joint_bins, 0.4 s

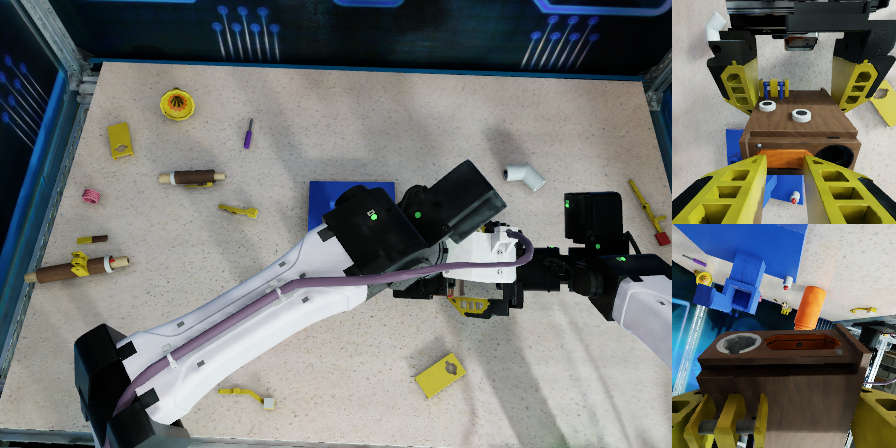R joints 5 87 48 -22 -65 101, 291 -126 151, 11 93 -36, -95 -1 -32, 76. L joints -55 113 114 -63 -3 38, 280 -87 216, 31 -36 -88, -95 -1 -33, 22. Camera 34 34 826, 43 1 -90, 4 -100 1

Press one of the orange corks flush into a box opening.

128 129 129 128 128 127 96 128 128 128 128 128 128 58
